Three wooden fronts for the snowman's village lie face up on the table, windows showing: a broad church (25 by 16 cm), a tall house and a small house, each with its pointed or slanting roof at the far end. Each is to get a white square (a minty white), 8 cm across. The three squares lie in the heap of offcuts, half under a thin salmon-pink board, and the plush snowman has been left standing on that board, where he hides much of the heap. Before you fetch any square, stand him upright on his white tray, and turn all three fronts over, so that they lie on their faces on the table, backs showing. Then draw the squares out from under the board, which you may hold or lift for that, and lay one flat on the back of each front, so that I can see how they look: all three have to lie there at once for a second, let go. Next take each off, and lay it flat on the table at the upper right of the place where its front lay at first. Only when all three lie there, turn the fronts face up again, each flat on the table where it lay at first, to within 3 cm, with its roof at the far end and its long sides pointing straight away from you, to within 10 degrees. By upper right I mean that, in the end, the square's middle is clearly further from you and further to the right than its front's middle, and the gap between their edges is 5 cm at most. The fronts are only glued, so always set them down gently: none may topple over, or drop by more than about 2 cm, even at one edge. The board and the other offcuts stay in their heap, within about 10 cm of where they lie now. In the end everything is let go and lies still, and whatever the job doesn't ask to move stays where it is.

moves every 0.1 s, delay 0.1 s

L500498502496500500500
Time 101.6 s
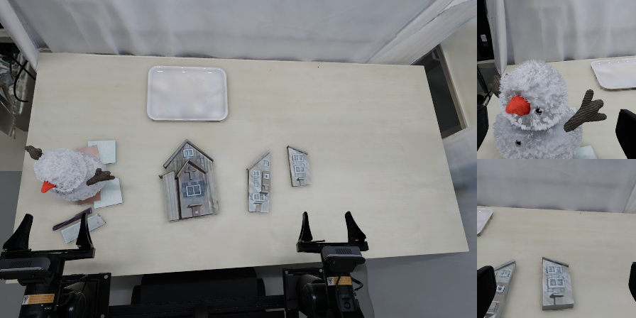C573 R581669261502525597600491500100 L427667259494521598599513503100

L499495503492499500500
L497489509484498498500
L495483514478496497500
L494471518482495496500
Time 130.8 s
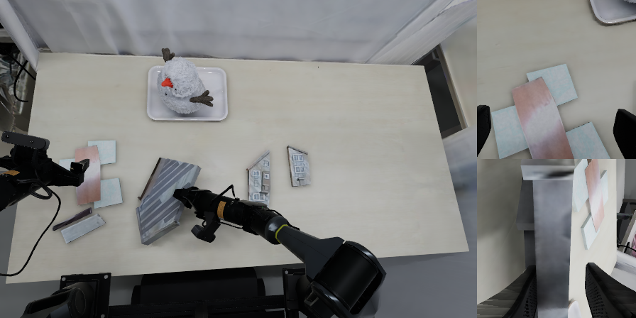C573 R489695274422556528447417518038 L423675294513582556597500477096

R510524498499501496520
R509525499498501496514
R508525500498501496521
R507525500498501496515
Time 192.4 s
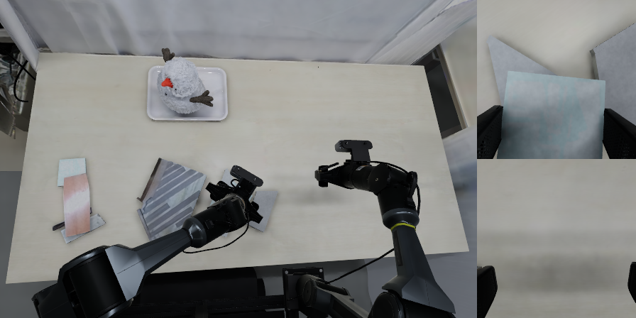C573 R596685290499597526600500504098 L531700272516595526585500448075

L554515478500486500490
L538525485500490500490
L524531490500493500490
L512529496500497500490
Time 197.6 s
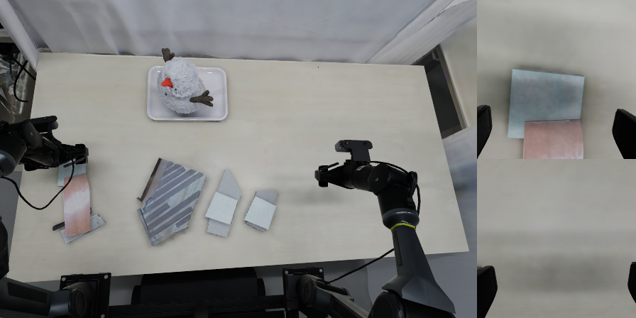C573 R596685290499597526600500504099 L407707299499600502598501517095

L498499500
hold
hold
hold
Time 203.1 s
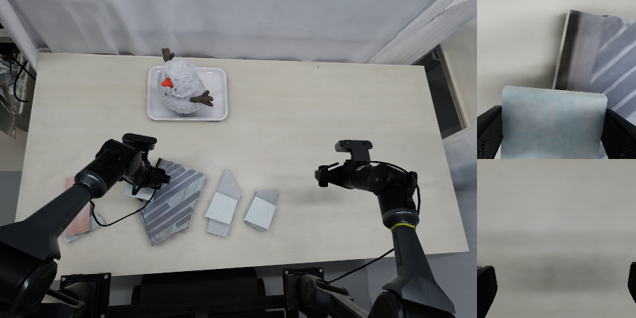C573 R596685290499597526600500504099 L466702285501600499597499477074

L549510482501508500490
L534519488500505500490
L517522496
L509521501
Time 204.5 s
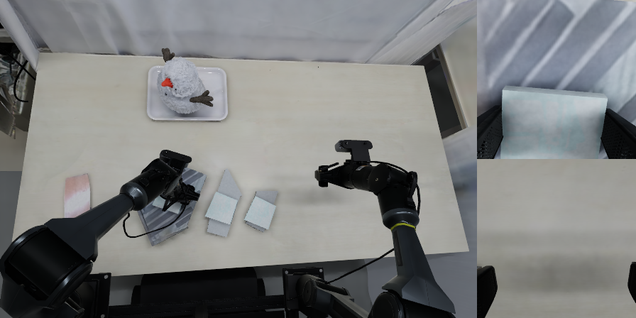C573 R596685290499597526600500504099 L483711279501600499595499467074

hold
hold
hold
R492504496500502500500 L499499500500500500514
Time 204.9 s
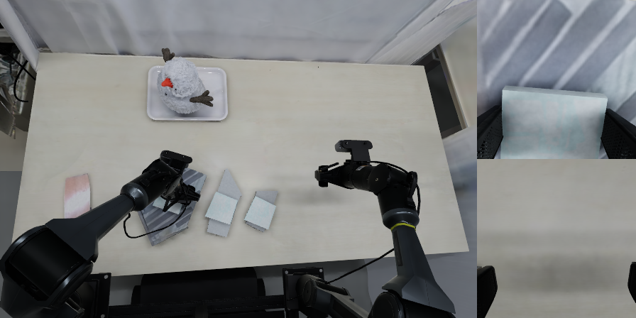C573 R596685290499597526600500504099 L483711278501600499595499468074

R484507492499504500500 L499498499
R468514482497509501500 L500498499500500500519
R455518476496512501500 L500497500501500500509
R446522470495515502500 L500490500
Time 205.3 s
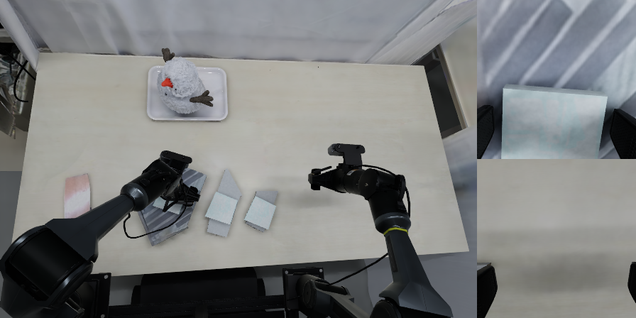C573 R590687286500597524600500498099 L483711278500600499595499468092

R443524469495516502500 L500484500
R442524468495517502500 L499471500505501498500
R442524468496517502500 L498460500510501497500
R443522469496517501500 L497463498521500493505
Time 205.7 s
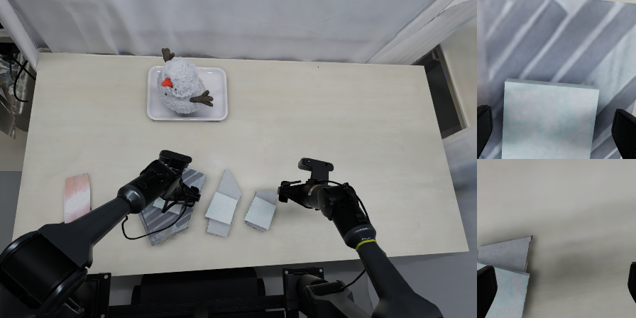C573 R570695275502599517598501482099 L484707278502600502595498468093

R444522469495517501500 L495472496530500490505
R457520475495514501500 L498485498529500490500
R469517480496511501500 L501490502524500490500
R484512488498505500500 L503492505515501493500
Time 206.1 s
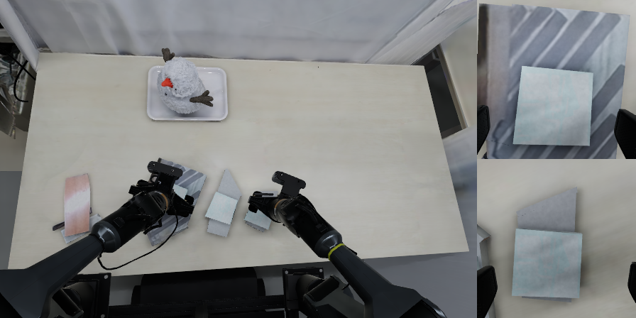C573 R553700266503599512594502465099 L481700275509595529595500468098

R493508493498503499500 L503492505508501496500
R499506495 L503493504504501498500
R501505496 L503494503503501499500
R501504497 L502494503
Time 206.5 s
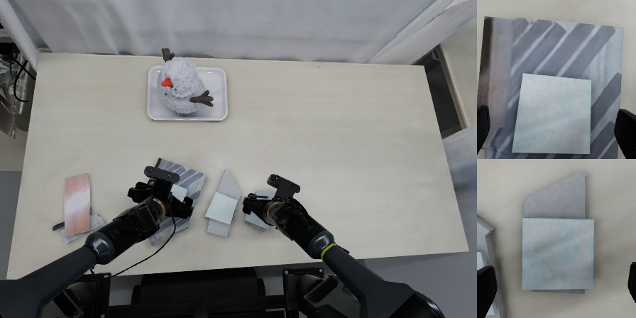C573 R550702264503599511592502462099 L481699276512592536595500469098

R501505497 L502494502
R501504497 L501496502
R501503498 L501497501
R501501499
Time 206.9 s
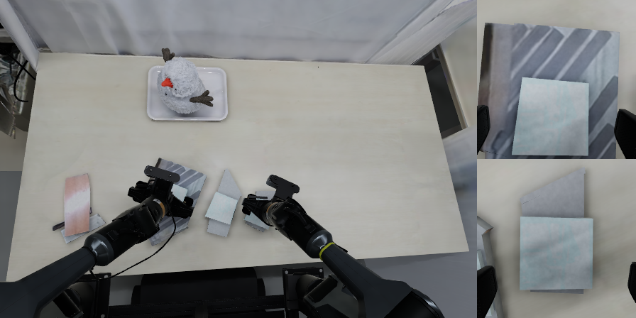C573 R550702264504599510592501462099 L482698276513592538595500468098

hold
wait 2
R499509501 L500509500
R498518503500499500500 L500517501
R496530505 L501530501
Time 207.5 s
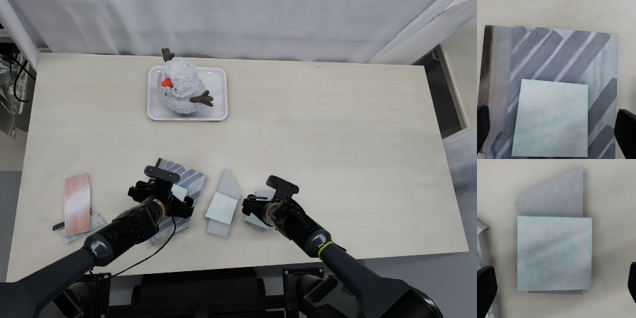C573 R551704264504599510593500462099 L482698277514591539595499468098

R495536506501498501500 L501540500
R496529505 L500534499
R497520504 L500525499
R498509503502500501496 L500514499499499500496
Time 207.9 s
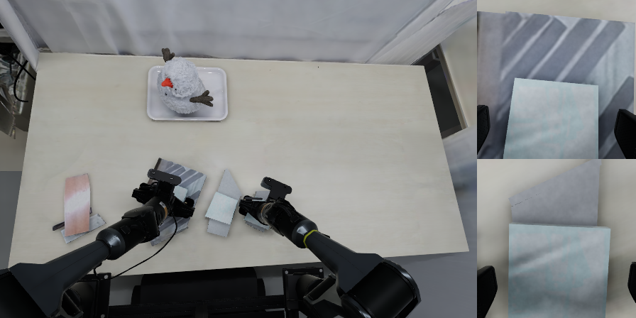C573 R550715265504599509593499464099 L482708277514591539595500468098

R498504502 L499509499
R499501502 L498507499
L498506498
L498506498
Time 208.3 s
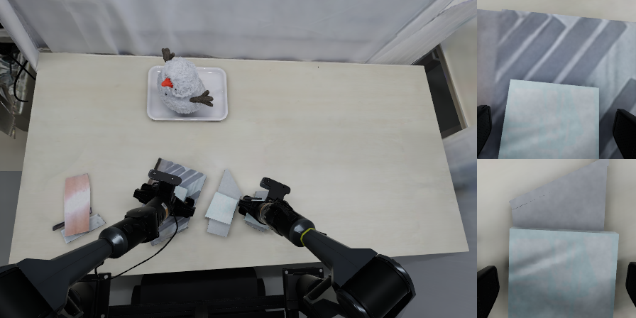C573 R550716265504599511593500464095 L483709277515591540595499468095

L498506498
R499500501500500500491 L498505498499500502491
R500500500500500500491 L498503499499500501491
hold
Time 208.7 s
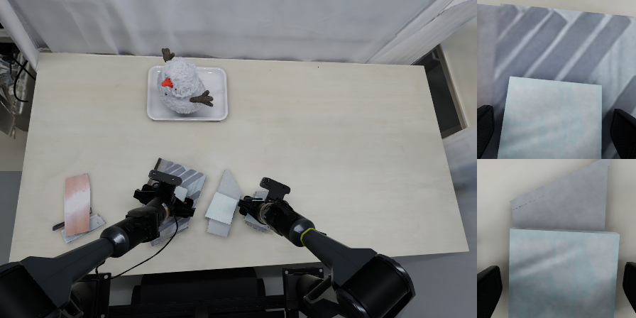C573 R549717265504599511593500464089 L483710277514591539595499468089

hold
hold
hold
R500499501500500500460 L499500500500500500460
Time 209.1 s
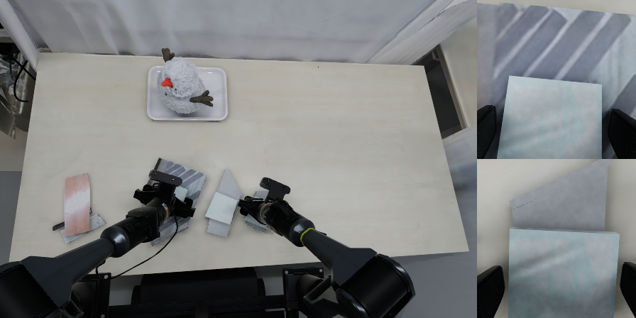C573 R549717265504599511593500464087 L483710277514591539595499468087

R500499500500500500460 L499500500500500500460
R500499500500500500460 L499500500500500500460
R500500500500500500460 L500500500500500500460
R500500500500500500460 L500500500500500500460
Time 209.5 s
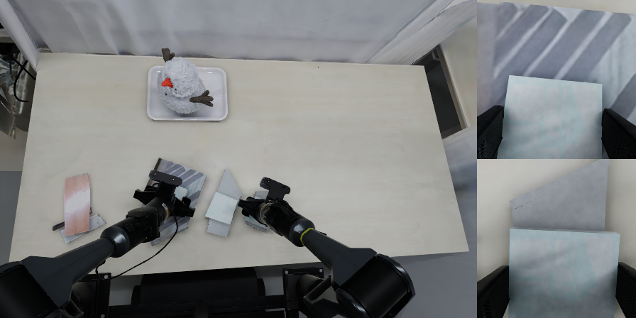C573 R549717265504599511593500464075 L483711277514591539595499468074

R500499500
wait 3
R500493501 L500494500
R500486501 L500487500
R508475509500499500490 L508475508
R515466517500497500490 L518463517501498500490
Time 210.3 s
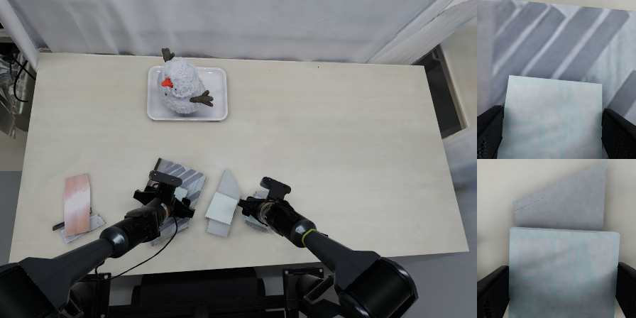C573 R550713266504599511594500465075 L482709276513592537595500468074

R531469533500494500490 L537465534502497499490
R543474544500491499490 L550472544501497499490
R551485552500489499490 L558484549501497499490
R553492555499487499490 L558492548500497500490
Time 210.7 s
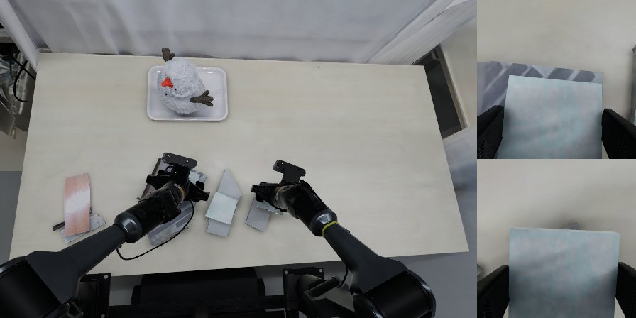C573 R559705278503599513595501470075 L494701288512591539596500471074

R554500556498487499490 L555496545500497500490
R554503557498487499490 L553497543500497500490
R554504556499487500490 L549500540
R554505556499487500490 L546504537499498500490
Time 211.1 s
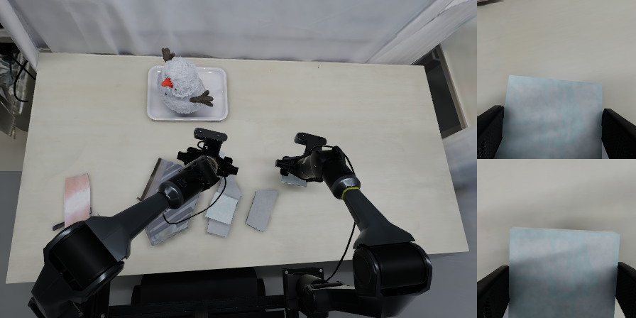C573 R577704298503599512599499483075 L512701305510591539597500475074

R553505556499488500490 L539512531499498500490
R553506556499488500490 L534518526
R547509549499489500490 L523525516
R541512542499490501490 L515529508
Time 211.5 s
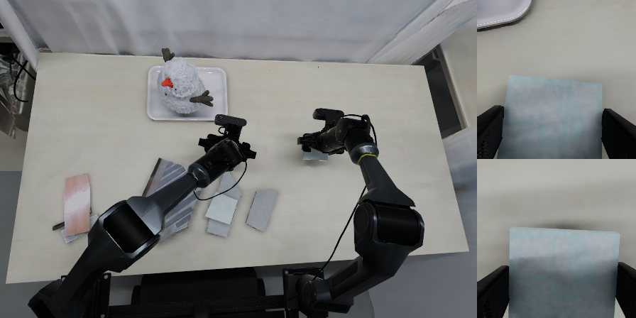C573 R597707320502599512600498498075 L524710316509592538597500477074

R526521526499493501490 L509525503
R514528514499496501490 L509519503
R505528505 L509508504503499497490
R502525505 L508504503503499497490
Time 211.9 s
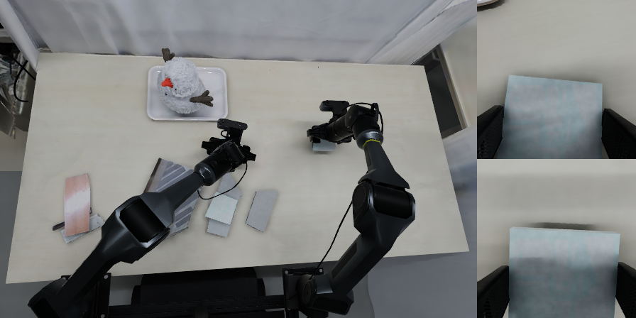C573 R603714325501600509600499504075 L525718316508593536597501477074

R502516506 L506503502
R502511505 L504502501
R502506503 L503502500
R502503502 L503502500
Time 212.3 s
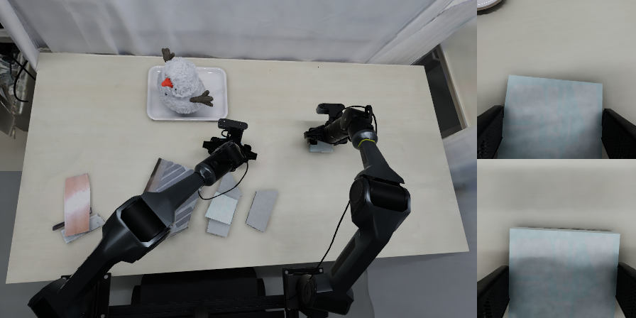C573 R603720327501600510600499504075 L526719317509592538598499478074

R501502501 L503502500
R501502501 L503502500
R501502501 L503502499
R501502501 L503502499
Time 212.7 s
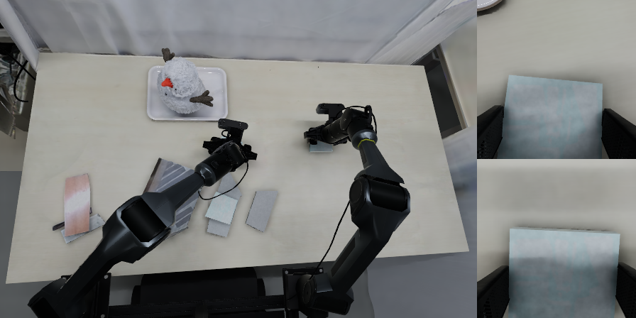C573 R603720327501599510600499504075 L526719317509592538598500478074

L502501499
L502501499
L502502499
L501502499
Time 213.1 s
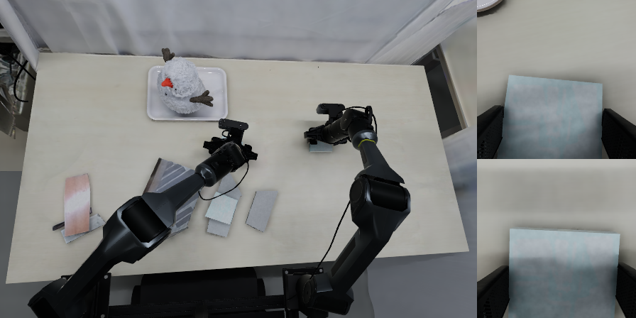C573 R604720327500599511600499504075 L526718317509592539598499478074

hold
hold
hold
R500499500500500500514 L500500499500500500514
L500499499
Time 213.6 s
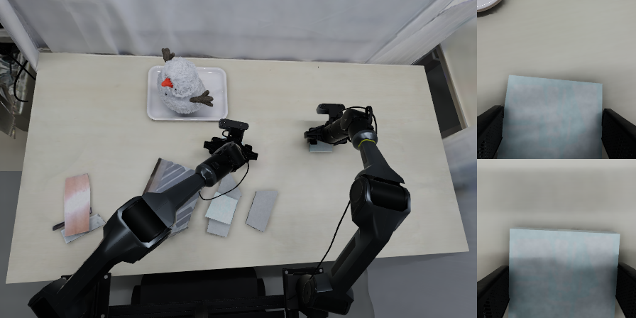C573 R604720327500599511600499504076 L526719317509592539598499478075

R500498500500500500519 L500498499500500500519
R500498500500500500509 L498494501500500500509
R500492500 L496490502
R500486499 L495485502
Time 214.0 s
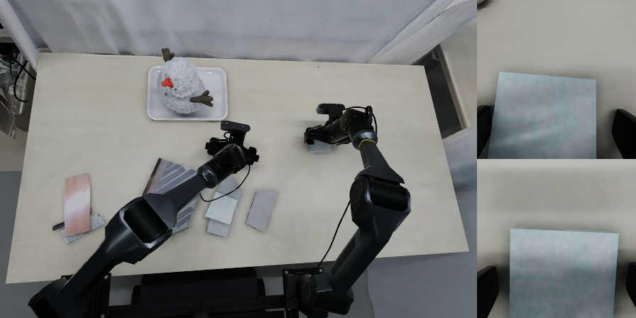C573 R604720327500599511600499504095 L528719316510592539597499477094

R494474495 L492474501
R488462492501502500500 L489464499
R469462479501504500500 L479456495501502500500
R453469468501506500500 L472453491502504499500
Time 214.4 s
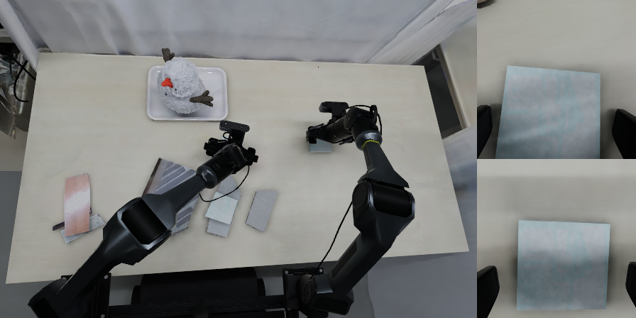C573 R603713325500599512600499503095 L526717315508592538597501477094

R437480460501507501500 L462456487502506499500
R433486459503507500500 L456460486502507498500
R433488459504508499500 L448462483503508497500
R433489459505508499500 L444462481503509497500
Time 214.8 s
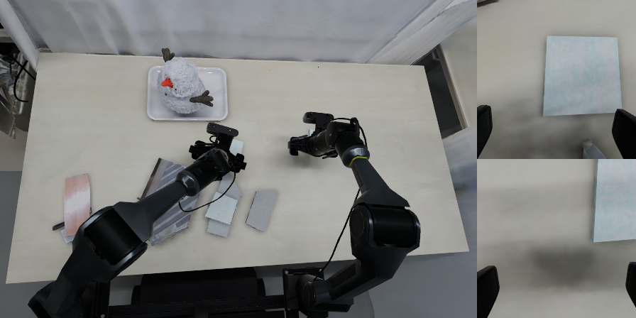C573 R583707311500599511600500495095 L514708307510593536595502469094

R433489459505508499500 L441461478504509497500
R433490459505509500500 L440460476504510497500
R433490459504509500500 L439461475504510497500
R434490458504509500500 L438462474504511497500
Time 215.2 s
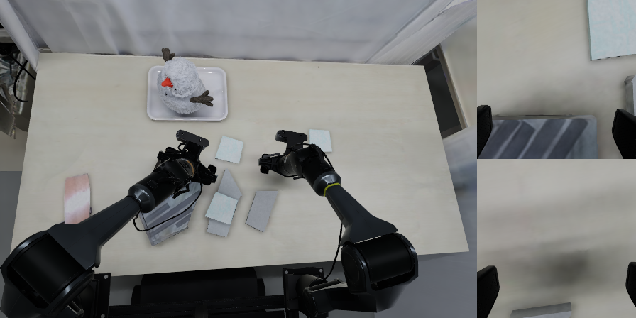C573 R560705296502599514599499487095 L495699297515593535591501459094

R434490457504509500500 L440464474504511498500
R434490456504509500500 L441465474504511498500
R436493455503509500500 L453470480504508498500
R439494455502510499500 L464476484503506498500
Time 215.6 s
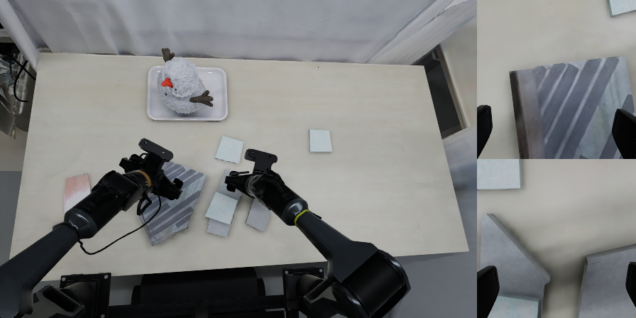C573 R537703282503598518598501479095 L475690288521592534586500449094

R452496464502508499505 L479484490502503499500
R463498474502507498505 L489488494
R481500486501504498500 L494491497
R494500494501502498500 L496491498
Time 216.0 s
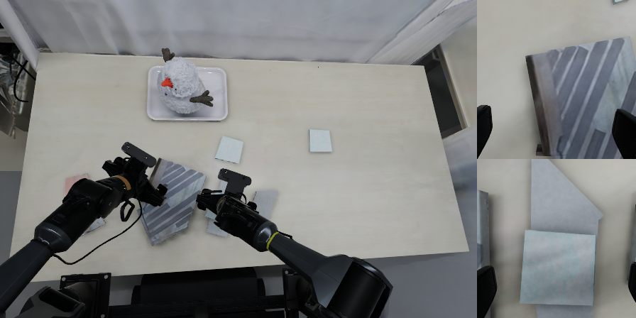C573 R520702270503598520596502471099 L469687285523591535584500445094

L496491498
L496491499
L497493499
L498496499
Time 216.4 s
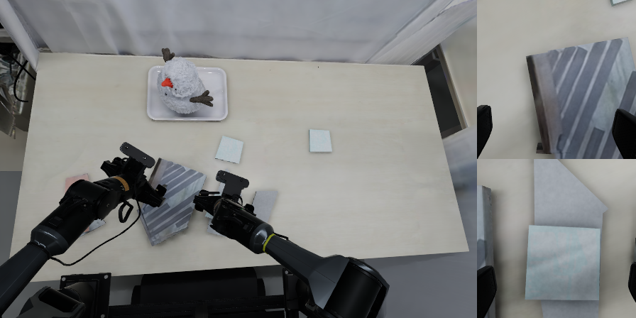C573 R519702269504598520595502470099 L469686285523591535584500445094

L499498500
hold
hold
hold
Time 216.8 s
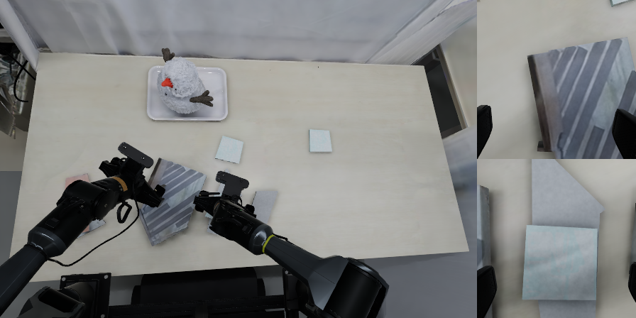C573 R520702269505598520595501470099 L469685285523591535584500445094

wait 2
R499508501
R499517500
R498529501
R497537500
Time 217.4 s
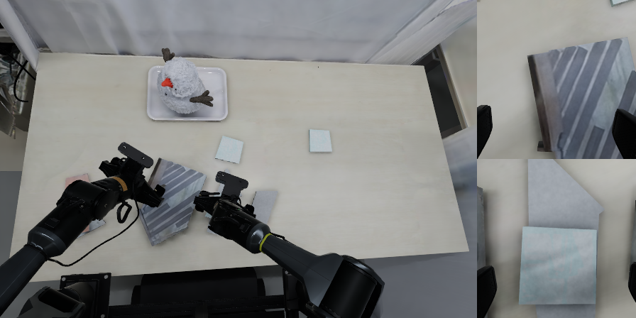C573 R520705269507598520595499470099 L469685285523591535584500445094

R497532500
R498523499
R498512500500500501495
R499505499500500501495
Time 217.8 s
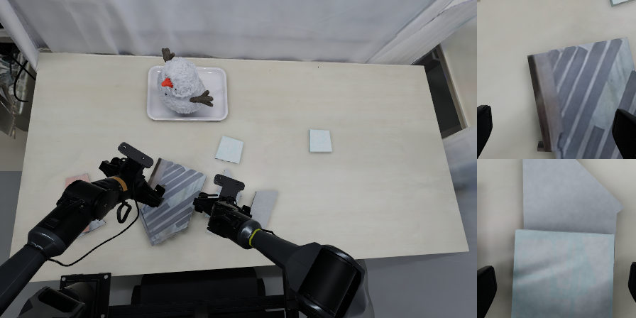C573 R519714269507598520595500470098 L469685285523591535584500445094

R500503499
hold
hold
hold
R500501499500500500492
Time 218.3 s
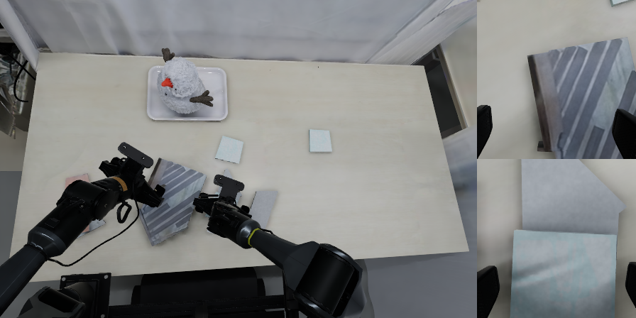C573 R520715269507598520595500470095 L469685285523591535584500445094

R500501499500500500492
hold
hold
hold
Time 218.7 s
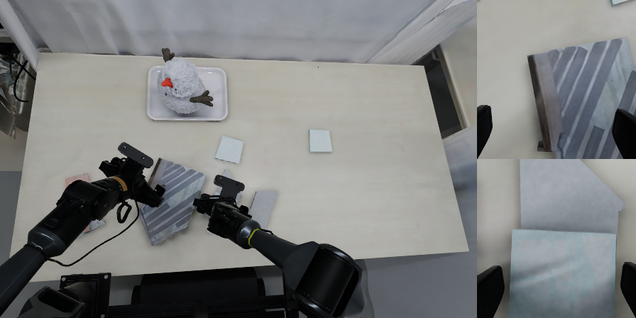C573 R520715269507598520595500470088 L469685285523591535584500445094

hold
R500500500500500500460
R500500500500500500460
R500500500500500500460
R500500500500500500460
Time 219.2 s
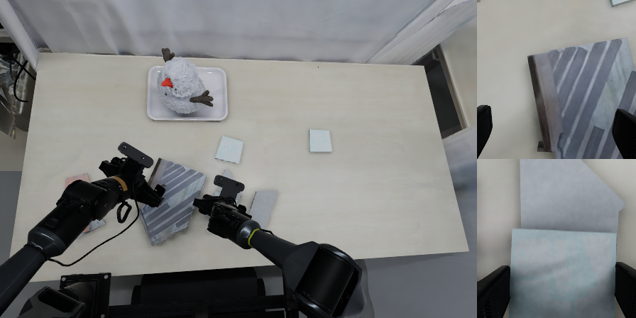C573 R520715269507598520595500470075 L469685285523591535584500445094

R500500500500500500460
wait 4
R500493500
R500487500
R507475509500499500490
R513463518500498501490
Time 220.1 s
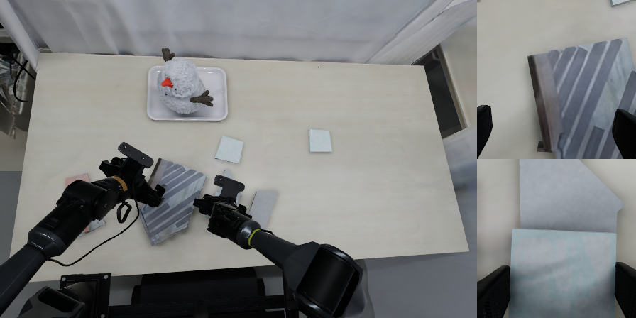C573 R520714269507598520595499470075 L469685285523591535584500445094

R525464536501495501490
R537470550501493500490
R545481559501491500490 L509502496
R547487562500490500490 L518503492500499499500
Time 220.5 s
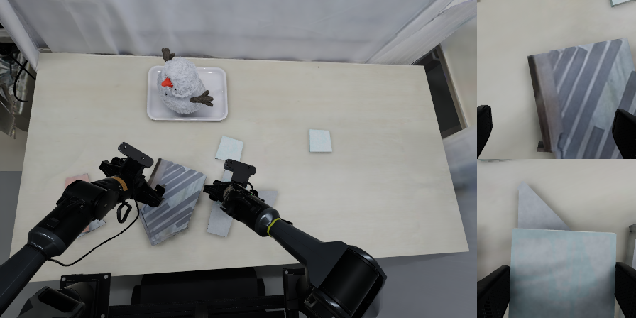C573 R528705280506598521597500476075 L469685285523591535584500445094

R547492564501490500490 L538506485501497499500
R546497564501489500490 L553509481502496498500
R547501564500489500490 L563512477503495498500
R546503565500489501490 L567511477503494498500
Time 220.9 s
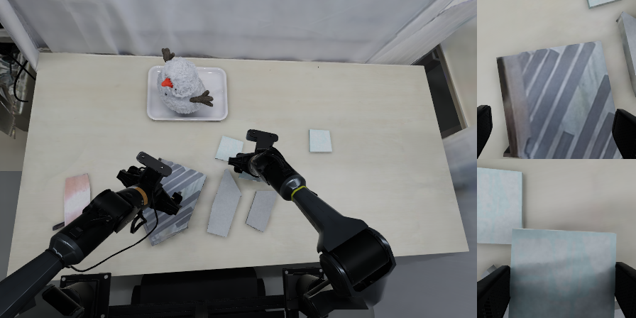C573 R544704301505598521599498486075 L481687279523590536585499447094

R546502565501490501490 L569510476503494497500
R547502563500490500490 L570510476503494497500
R543506556500490500490 L568511474503494498500
R538509550500491500490 L567512473503493499500
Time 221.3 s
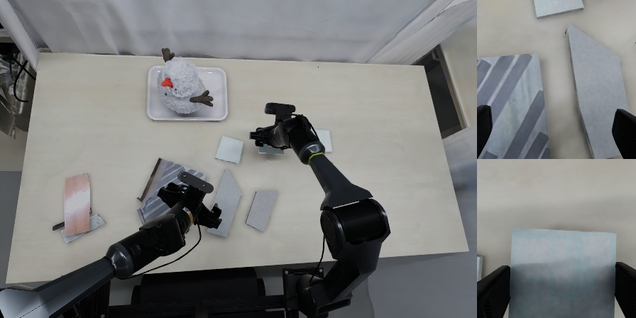C573 R559707323502598521600499497075 L505690271524588541588499452094

R525517532500494501490 L566513473503493499500
R514524519500497501490 L565513474503494500500
R505523509 L563512474503494500496
R501519508 L561511475503494500500
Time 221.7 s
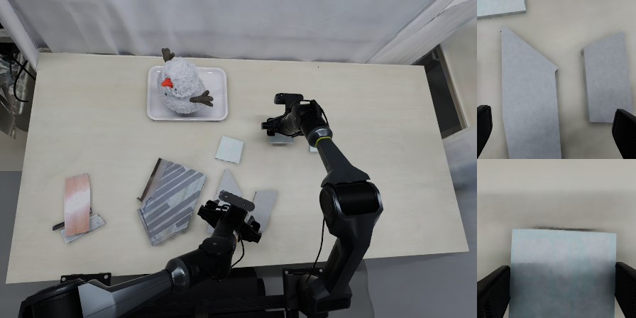C573 R568715332501598519600498503075 L529693263523586545591498458094

R500510508503499502490 L547510480503495501500
R499505507503500501490 L534508485502496501500
R500501505 L516506492502498502500
R501499504 L505504497
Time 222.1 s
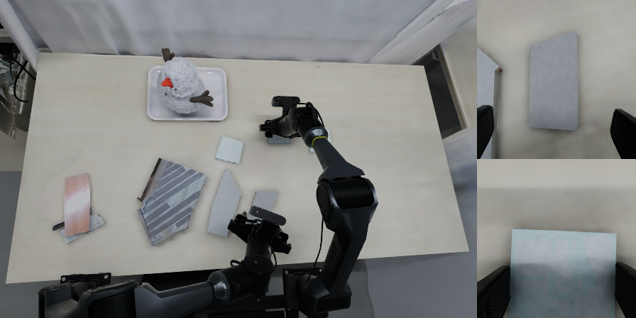C573 R567720333501598520600498504075 L545696257522585547592498462091

R501499503 L499503499
R501499503 L498503499
R501499502 L499503499
R501499503 L499503499
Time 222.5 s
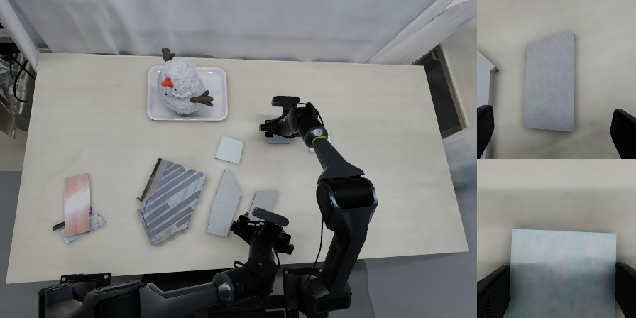C573 R567720333501598520600498504075 L546696256521585548593499462091

R500499502 L499502499
hold
hold
hold
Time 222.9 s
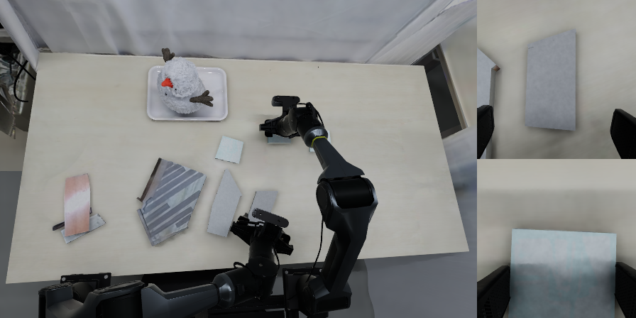C573 R567720334501598521600499504075 L546697256520585548593500463091

hold
R500499500500500501514 L501507503
R500498500 L502513505
R500497501500500500519 L504525510
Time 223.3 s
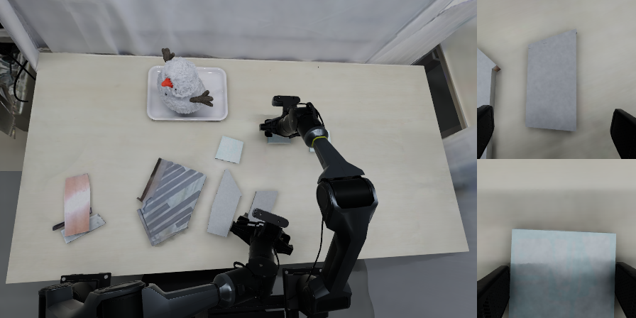C573 R567720334500598521600499503081 L546698256519585549593501463091

R500497500500499500509 L505534514
R500491500 L506536516
R500485500 L506535516500499498500
R502470496502498500500 L505529512
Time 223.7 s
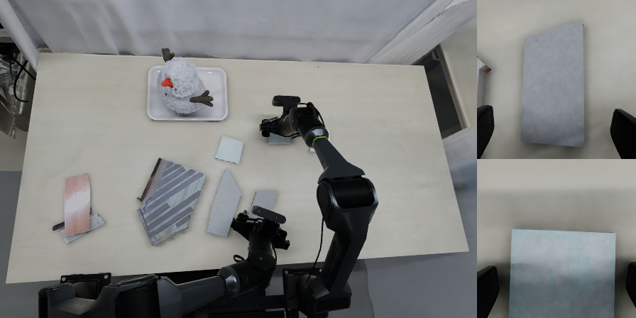C573 R567720333500598520600500503095 L547708259518585549593502463091

R504456492504497500500 L505524509
R510445479509494501500 L505516507
R515442466512491501500 L505510506
R519440457516489502500 L504504505499500498489
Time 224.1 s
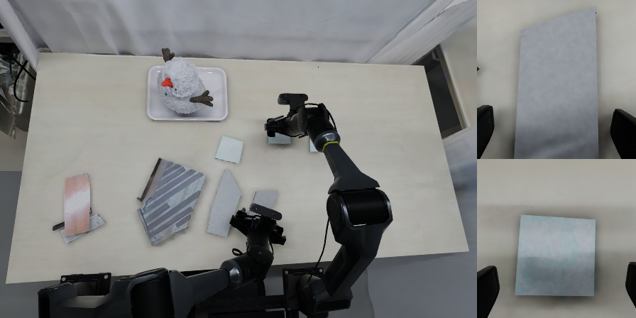C573 R569707329498597526600500507095 L547717261518585550593502463091

R519438455520487502500 L504501504499500498489
R519437455521486502500 L503500503499500498486
R519437456522486502500 L502500503499500498491
R515449465518489501500 L502500503499500499460
